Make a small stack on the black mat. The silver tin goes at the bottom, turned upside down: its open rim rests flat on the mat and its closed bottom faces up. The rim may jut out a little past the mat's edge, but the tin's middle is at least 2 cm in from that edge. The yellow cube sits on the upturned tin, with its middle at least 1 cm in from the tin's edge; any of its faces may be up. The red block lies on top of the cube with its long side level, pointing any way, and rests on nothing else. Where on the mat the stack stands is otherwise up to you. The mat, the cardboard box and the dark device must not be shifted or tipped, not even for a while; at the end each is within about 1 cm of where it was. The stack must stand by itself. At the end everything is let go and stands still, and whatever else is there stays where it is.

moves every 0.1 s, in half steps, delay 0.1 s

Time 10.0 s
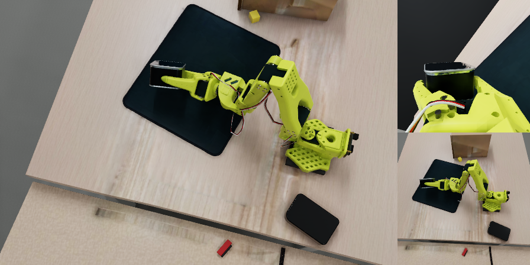C572 R487694346414520547547567557066

R519498494593484451490
R510504499572488463490
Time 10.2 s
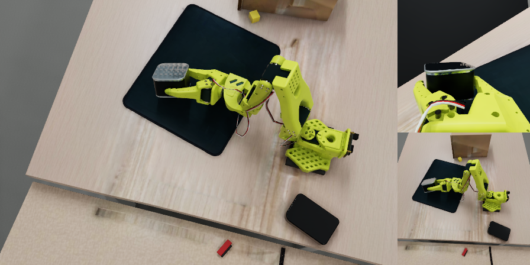C572 R489694345414519548551534579066

R502506502551490475490
R500504502529496487490
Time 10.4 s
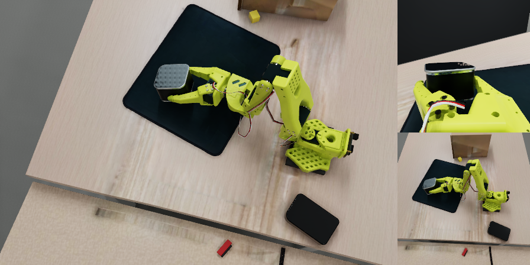C572 R490694345414518548550510586066

R500498502512498497490
R500496504508500499490
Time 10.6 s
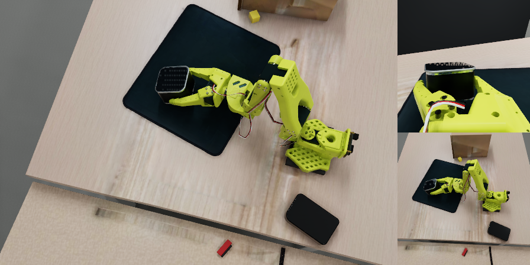C572 R490695345414518548549504587066

R498496502508500499490
R500496502508500499490
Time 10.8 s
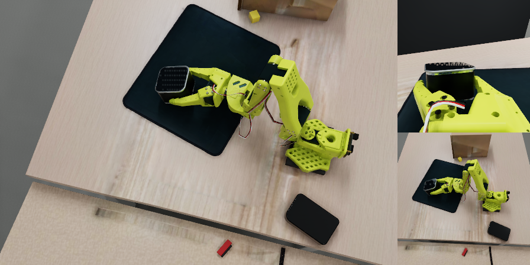C572 R490695345414518548550504587066

R498494502508500499490
R498496502
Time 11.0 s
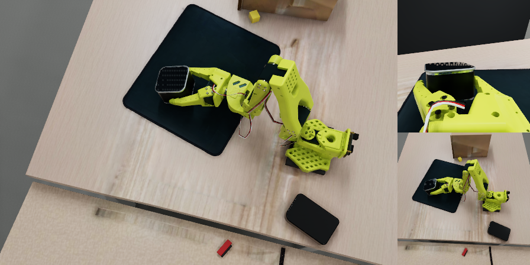C572 R490695345414518548549502587066

hold
hold
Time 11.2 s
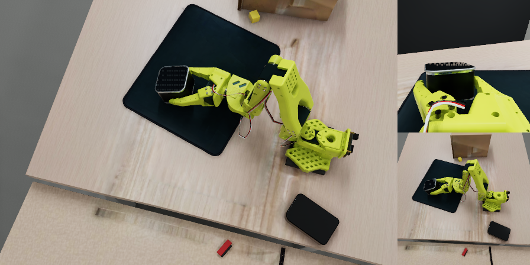C572 R490694345414518548549501587066

hold
R500506500500500498509
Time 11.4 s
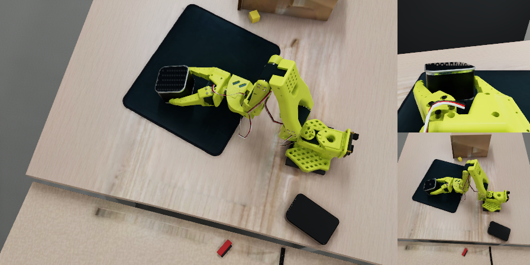C572 R490694345414518548549501587066

R502512500
R502520500
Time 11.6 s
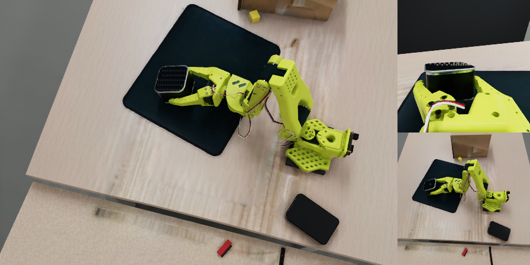C572 R490695345414518548549500587066

R504522498
R508520497
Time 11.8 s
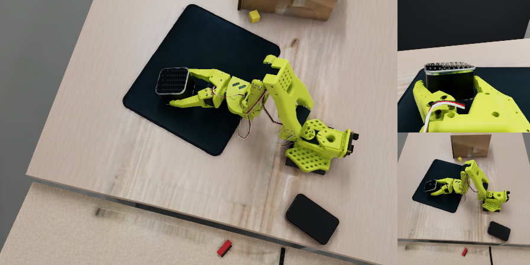C572 R490697345414517549549500587066

R511520495
R511520493
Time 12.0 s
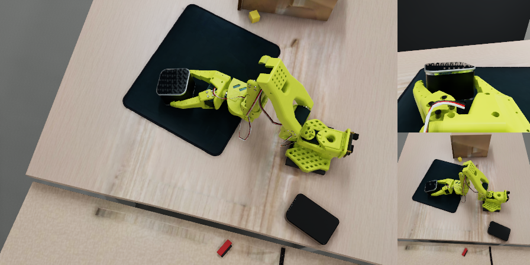C572 R491698345414514549549500587066

R509520495
R506516497
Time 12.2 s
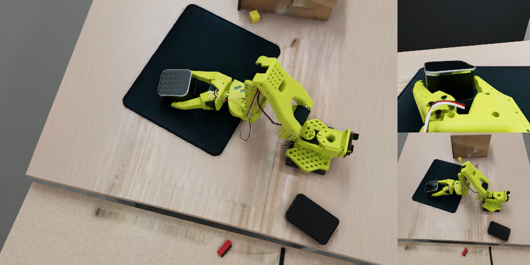C572 R491699345414515549550500587066

R504506496
hold
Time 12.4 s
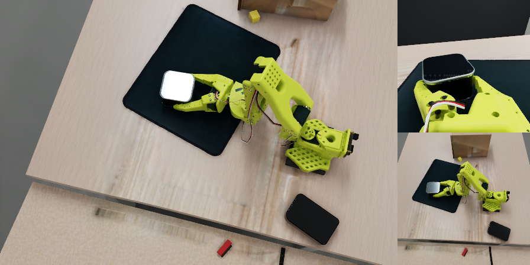C572 R492701344414517549550500587065

hold
R504498498500500500523
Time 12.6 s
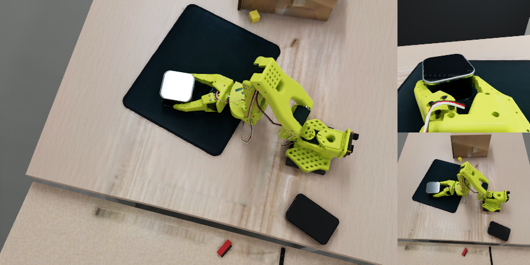C572 R492701344414517549550500587065

R508494499500502500523
R514476505496506498516
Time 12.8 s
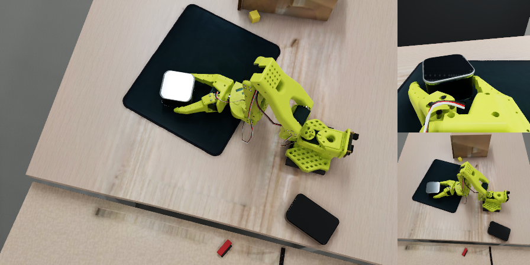C572 R493701344415518549550500587084

R517456510492508495500
R530468539482522482500
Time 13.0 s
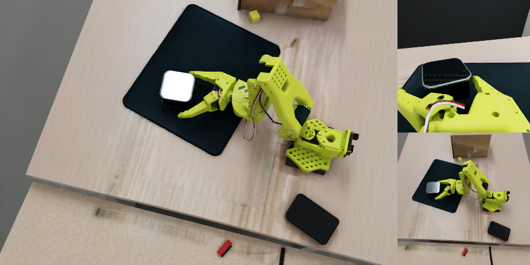C572 R494697345416518551552500586087

R541482569473536471500
R556492586465546470500
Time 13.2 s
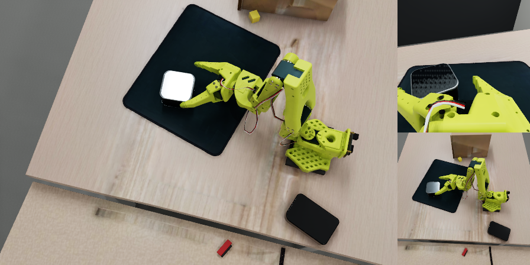C572 R497695350424531557560500580087

R565498595461552472500
R575504590456554475500
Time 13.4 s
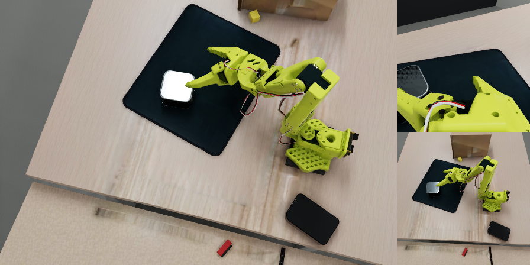C572 R504695360440548564573500569087

R586512583452556477500
R597514572448558481500
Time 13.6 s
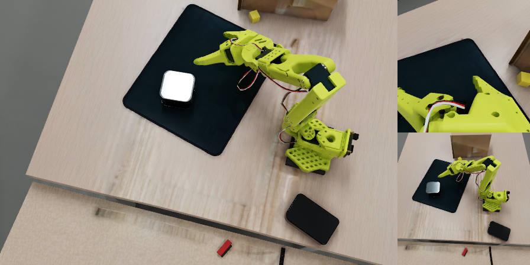C572 R515695372463567564587500550087

R602512565447558487500
R578506546462546494500
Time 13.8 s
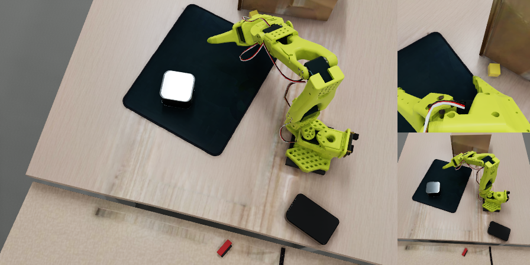C572 R524697377477578558593501536087

R555504528474534499500
R525504509484520500500
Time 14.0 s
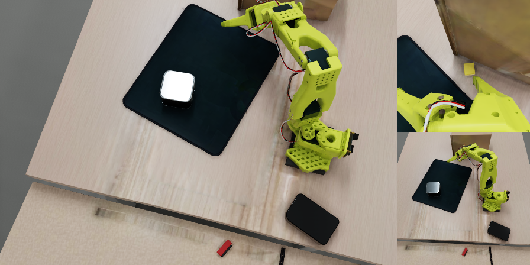C572 R531697382487585551597501523087

R506500503496510504500
R498502498498506504500
